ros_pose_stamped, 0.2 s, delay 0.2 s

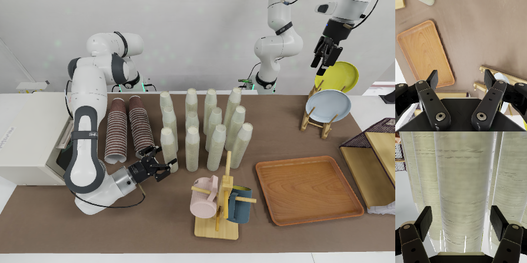R 589 -126 129, -58 81 2, -81 -58 -1, 76. L 380 416 361, 23 -9 -97, -94 22 -25, 76. Camera 976 -44 797, -59 3 -81, 2 100 2
right_pose: {position: {x: 0.5889, y: -0.1262, z: 0.1291}, orientation: {x: -0.625, y: 0.319, z: 0.632, w: 0.329}}
right_gripper: {position: 0.0761}
left_pose: {position: {x: 0.3796, y: 0.4160, z: 0.3608}, orientation: {x: -0.615, y: 0.778, z: -0.108, w: 0.065}}
left_gripper: {position: 0.0759}

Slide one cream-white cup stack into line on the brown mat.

right_pose: {position: {x: 0.6174, y: -0.1925, z: 0.1971}, orientation: {x: -0.649, y: 0.340, z: 0.600, w: 0.319}}
right_gripper: {position: 0.0759}
left_pose: {position: {x: 0.3795, y: 0.4161, z: 0.3608}, orientation: {x: -0.615, y: 0.778, z: -0.108, w: 0.065}}
left_gripper: {position: 0.0763}
